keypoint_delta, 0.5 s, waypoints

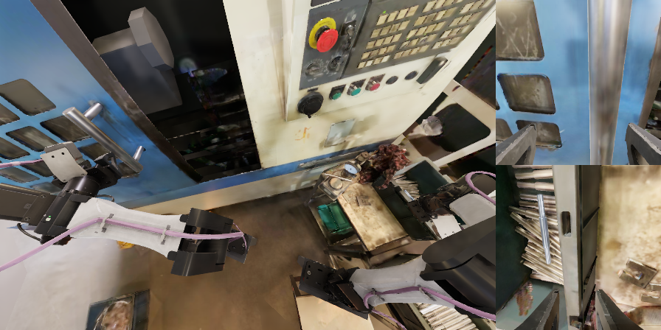R 521 699 110, 30 95 10, -90 31 -29, 25. L -476 321 205, -35 30 89, 94 9 34, 62. Camera 894, -15 89 43, 99 17 0

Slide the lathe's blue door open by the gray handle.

R500500500505498501496501498 L507506503515489501520499514
